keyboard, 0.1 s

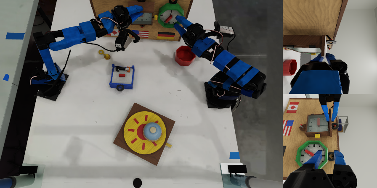R 120 422 414, -67 -1 74, 0 -100 -1, 23. L -5 407 458, 88 -5 47, -4 -100 -3, 6. Camera 623, 0 93 37, 100 0 0

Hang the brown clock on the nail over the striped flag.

R> x1 L> d1 r2 s2 x6
